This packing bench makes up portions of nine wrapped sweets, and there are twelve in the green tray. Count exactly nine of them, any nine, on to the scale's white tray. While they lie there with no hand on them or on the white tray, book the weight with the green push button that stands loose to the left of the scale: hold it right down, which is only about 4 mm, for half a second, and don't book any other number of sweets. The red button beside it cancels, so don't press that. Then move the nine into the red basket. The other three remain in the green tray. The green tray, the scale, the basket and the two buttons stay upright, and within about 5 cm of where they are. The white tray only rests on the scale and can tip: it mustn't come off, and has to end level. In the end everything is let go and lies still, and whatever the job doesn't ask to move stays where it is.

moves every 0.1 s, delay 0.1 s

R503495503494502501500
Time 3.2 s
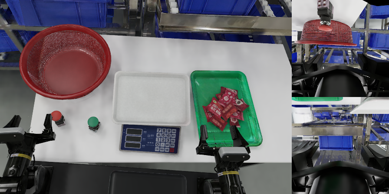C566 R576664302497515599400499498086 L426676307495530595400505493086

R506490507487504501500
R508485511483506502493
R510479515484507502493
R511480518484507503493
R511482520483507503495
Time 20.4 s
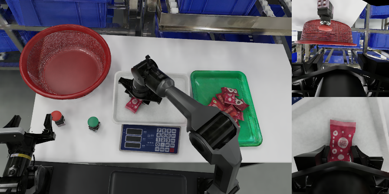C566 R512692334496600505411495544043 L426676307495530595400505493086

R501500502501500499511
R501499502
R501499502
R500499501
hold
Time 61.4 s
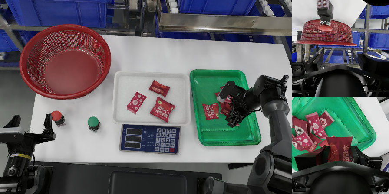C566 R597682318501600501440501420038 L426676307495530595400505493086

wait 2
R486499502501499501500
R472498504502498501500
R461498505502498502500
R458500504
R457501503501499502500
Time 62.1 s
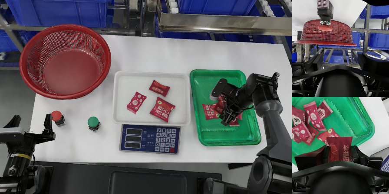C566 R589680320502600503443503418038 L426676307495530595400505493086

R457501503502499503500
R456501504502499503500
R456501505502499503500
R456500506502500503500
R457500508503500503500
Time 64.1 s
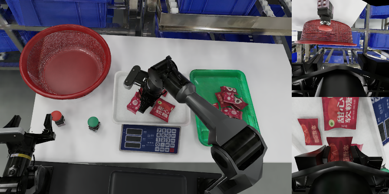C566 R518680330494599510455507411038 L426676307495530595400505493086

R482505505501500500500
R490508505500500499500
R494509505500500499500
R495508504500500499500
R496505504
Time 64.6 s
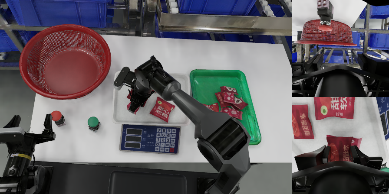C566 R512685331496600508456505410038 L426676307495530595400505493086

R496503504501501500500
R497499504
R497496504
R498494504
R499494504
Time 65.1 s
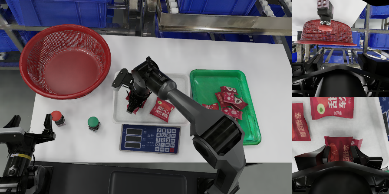C566 R511688331498600506456504410038 L426676307495530595400505493086

R499494504
R499494503
R499494503
R499498503
R499501502500500500500
R499503502
R499503501500500500520
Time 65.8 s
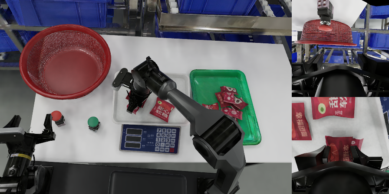C566 R511688331498600506456505410038 L426676307495530595400505493086

R500503500500500500520
R500503500500500500511
R500503500
R500503501
R500503501
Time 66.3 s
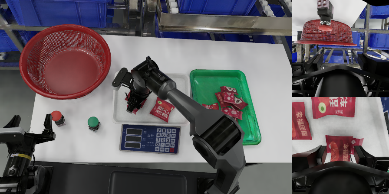C566 R511688332498600507456505410056 L426676307495530595400505493086

R500503500
R500502500
R500502500
hold
hold
hold
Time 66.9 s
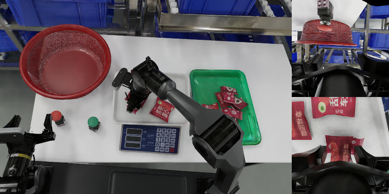C566 R511688332498600507456505410056 L426676307495530595400505493086

hold
R507488500502506503500
R514476500505512506500
R521477501504519506500
R525481504503523505500
R527490505501525504506
R528496504500525503506
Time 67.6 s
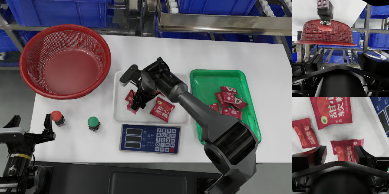C566 R517683331495599510439505421057 L426676307495530595400505493086

R527497504500525503505
R527497504500525503500
R527497505500525503500
R527497505500525503500
R527498505500525503505
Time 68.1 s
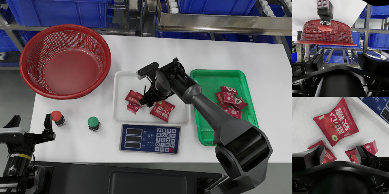C566 R528683331497599510415503448062 L426676307495530595400505493086

R527498504500525502505
R527498504500525502505
R528499504500525502500
R528499504499525502500
R528499504499525502500
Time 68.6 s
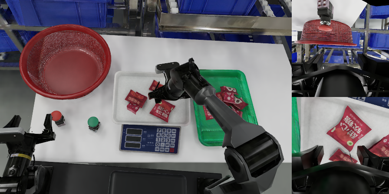C566 R539682331498599510402500480069 L426676307495530595400505493086

R528500504499525502500
R528500502499525502500
R529500502499525502506
R529501502499525502506
R528501502498525502505
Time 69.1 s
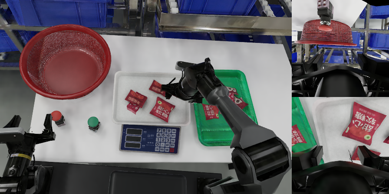C566 R550682332499599510401498516073 L426676307495530595400505493086

R528501502498525502500
R528501501498525502500
R528501500498525502500
R528502499497525502500
R528502499497525502500
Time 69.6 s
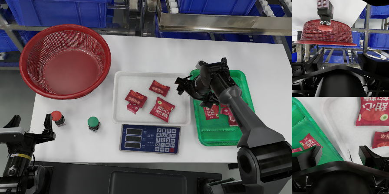C566 R562681332500600510413495549076 L426676307495530595400505493086

R528503499496525502506
R528503498496525503506
R528505498496525503505
R528508498496525503500
R528513497495525503500
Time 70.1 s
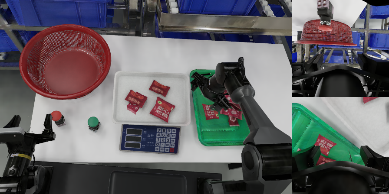C566 R573682333501600509435493576082 L426676307495530595400505493086

R528517497495525503500
R529526498495524503500
R529532500495523503500
R527537501495520503500
R524540501496517502500
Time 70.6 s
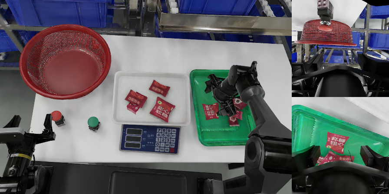C566 R585689332500600505464496593083 L426676307495530595400505493086

R519543501496514502500
R515542500497511502500
R510531499497507502500
R505527499498504501500
R502524499498503501500
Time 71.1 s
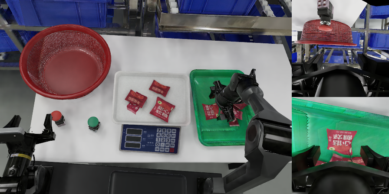C566 R592703332500600502478498598083 L426676307495530595400505493086

R501524498
R500522498
R500518498
R500512497
R500508497
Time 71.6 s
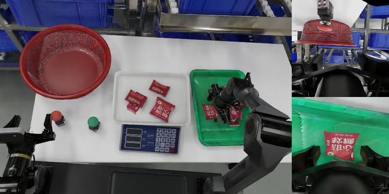C566 R593710332500600502480498598083 L426676307495530595400505493086

R500505496
R500505496
R500505496
R500505496
R500507497
R500508498
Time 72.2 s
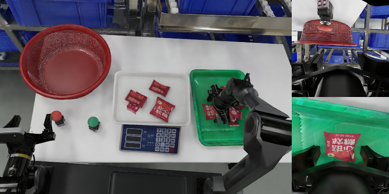C566 R593711332500600501480499598083 L426676307495530595400505493086

R500509499
R500509500
R500509500
R500506500
R500504500
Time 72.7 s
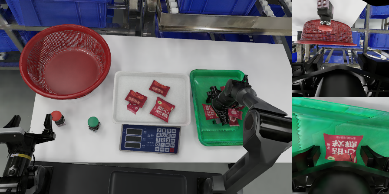C566 R593714331499600500481499598083 L426676307495530595400505493086

R500504499
R500504499
R500504500
R500504500
R500504500
R500504499
R500504500
R500504500
R500504499
R500504500
R500504500
R500504500
R500501500
R500498499
R500499499500500500495
R500499499500500500495
R500499500500500500492
R500499500500500500492
R499499500500500500492
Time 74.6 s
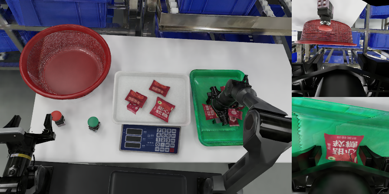C566 R593714331499600500481500598074 L426676307495530595400505493086

R499499501501500500492
R500499501501500500492
R500499500500500500492
R500499501500500500492
R500499501500500500492
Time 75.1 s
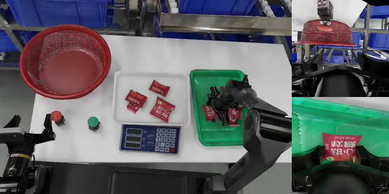C566 R593714331499600500481500598062 L426676307495530595400505493086

R500499501501500500492
R500499501501500500492
R500499501500500500495
R500499500500500500506
R500492500
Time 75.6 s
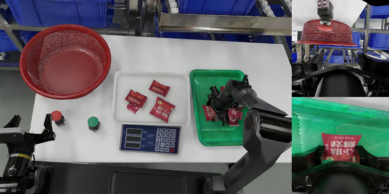C566 R593714331499600500481500598059 L426676307495530595400505493086

R500485501
R500469500
R499456498501500500500
R499446497
R499443497
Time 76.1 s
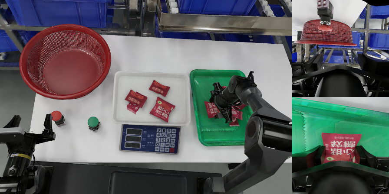C566 R593702332500600503481497598059 L426676307495530595400505493086

R500442496500500500500
R500442495
R500462495
R500481496
R500495497
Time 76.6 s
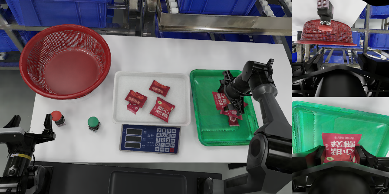C566 R593683332500600505481495598059 L426676307495530595400505493086

R501499498
hold
hold
hold
hold
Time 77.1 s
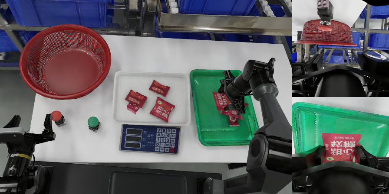C566 R593682332499600504481496598059 L426676307495530595400505493086

hold
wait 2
R486501499501495500500
R471500499502490500500
R460499498502487501500
R456498499503485501500
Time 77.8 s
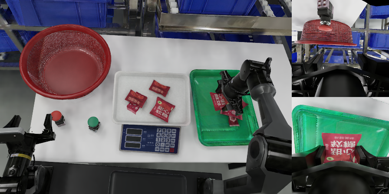C566 R588682331499600503476497597059 L426676307495530595400505493086

R456498499504486501500
R457498499504485501500
R457498500504485501500
R457498500504486501500
R456498500504485501500
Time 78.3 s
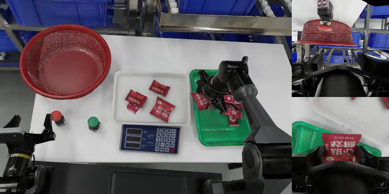C566 R569681331497600505455494589059 L426676307495530595400505493086

R456497500504486501500
R456496501505486501500
R455496502505486501500
R455497503505486501500
R455498503504486501500
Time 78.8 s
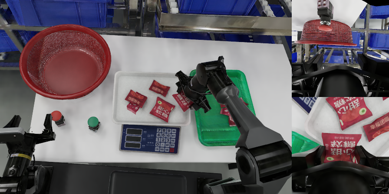C566 R553680330495600508439491579059 L426676307495530595400505493086

R455499503504487502500
R455499502504487502500
R455498502504486502500
R454498502504486502500
R454497502504485502500
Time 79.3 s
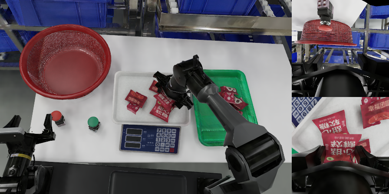C566 R536680331493599509426489566059 L426676307495530595400505493086

R454497501504485502500
R456497500504485501500
R460497499504486501500
R469497499503489501500
R477503500501492500500
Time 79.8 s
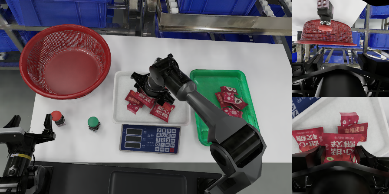C566 R519680332490599511415486551059 L426676307495530595400505493086

R483507500500494499500
R485509500499495499500
R487507499500495499500
R489504499500496500500
R492500499501496501500
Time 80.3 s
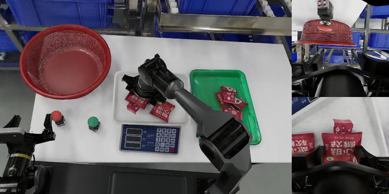C566 R513685332492599507412489546059 L426676307495530595400505493086

R494497500502497501500
R495495500502498501500
R495494500502498501500
R496494500502498502500
R496494499
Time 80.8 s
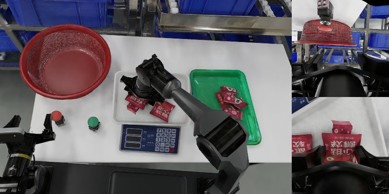C566 R512686332492599507411490545059 L426676307495530595400505493086

R497495499
R498498499501499500500
R499502500500499499500
R499506500499500499500
R500508501498500498500
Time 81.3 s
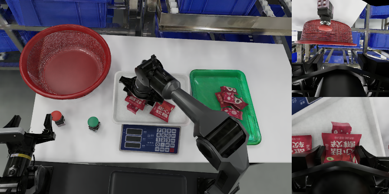C566 R512685332492599507410490543059 L426676307495530595400505493086

R500507501498500499520
R500504501499500499520
R501502500499500499511
hold
R501502500
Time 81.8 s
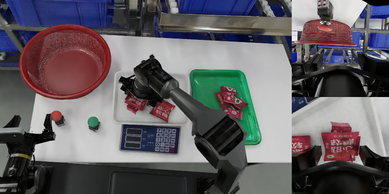C566 R511687332493600506410491543077 L426676307495530595400505493086

R501502501
R500502501
hold
hold
hold
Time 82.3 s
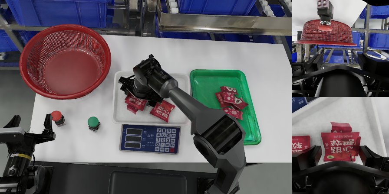C566 R511687332493600505410492543077 L426676307495530595400505493086

hold
R512489503503499502500
R524479506505498503500
R535481510505497502500
R540487513504497501500
R541495513503496499500
R541500513502496499500
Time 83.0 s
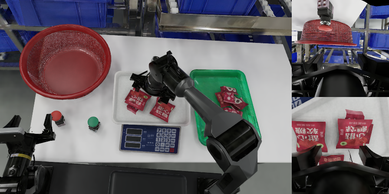C566 R523682334493599508409490540077 L426676307495530595400505493086

R540500513502495499500
R541499514503495499500
R540499514503495499500
R540500514503495498500
R540500514502495498505
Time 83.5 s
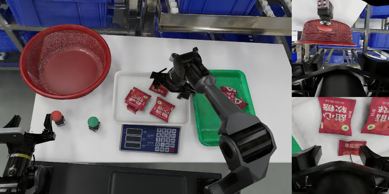C566 R540682338494600508406492534077 L426676307495530595400505493086

R541500514502496498505
R542501513502496498500
R543501512502495498500
R543501512502495498500
R542501513503495498500
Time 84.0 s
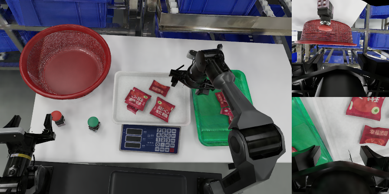C566 R557681343496600508404494528081 L426676307495530595400505493086

R542501513502495497500
R541501514502495497500
R542501515502495497500
R543502515502495497500
R543505514501495497500
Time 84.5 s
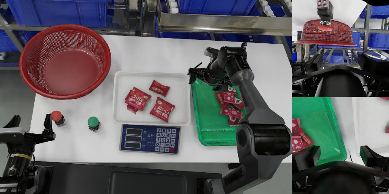C566 R576681347497599510402495521081 L426676307495530595400505493086

R543507513500496497500
R543510513500496497500
R542513513499496497500
R540517512498496498500
R539520512498496498500
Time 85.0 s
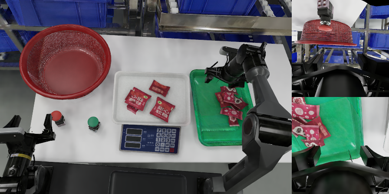C566 R592684351499600509401497516081 L426676307495530595400505493086

R537523511497497498500
R536524511497497498500
R536524511497498498500
R536524511498498498500
R532527510498498499500
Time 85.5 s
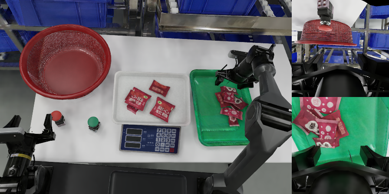C566 R606695355499600504401499512081 L426676307495530595400505493086

R527528508497498499500
R519520506
R511517505
R507515504500499499500
R505514504
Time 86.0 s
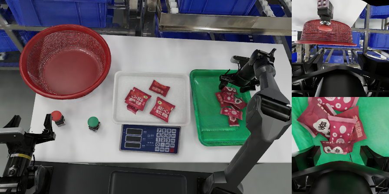C566 R614706356498600499401499510081 L426676307495530595400505493086

R504513503
R505509503
R504504502
R504500500
R503498499
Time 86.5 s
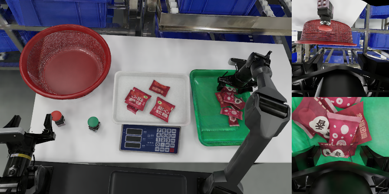C566 R614711357498600498400499510081 L426676307495530595400505493086

R503498499
R503498499
R503498499
R503501499
R502503500
R501505501
R500506501
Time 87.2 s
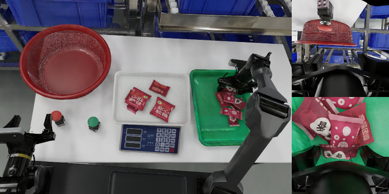C566 R615712357499600499400499510081 L426676307495530595400505493086

R500508501
R500507500
R500505500
R500502500
hold
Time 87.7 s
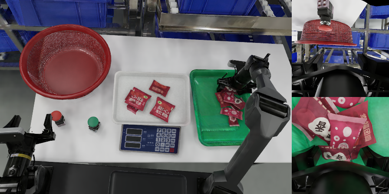C566 R615714357499600499400499510081 L426676307495530595400505493086

hold
R500500500
R500499500
R500499500499500500495
R500499500499500500495
R500499501499500500492
R500499500500500500492
R500499500499500500492
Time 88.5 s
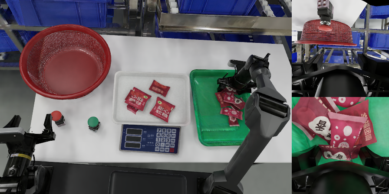C566 R615714357500600500400500510074 L426676307495530595400505493086

R499499499499500501492
R499499499500500501492
R499499499500500500495
R499499500500500500495
R499492500500500500506
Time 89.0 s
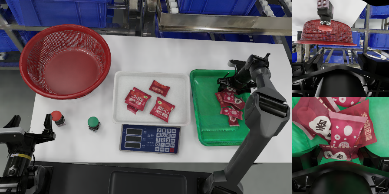C566 R615714357499600499400500510070 L426676307495530595400505493086

R499485499
R499468499503500499500
R500453501507500498500
R500442501510500497500
R499439500511500497500
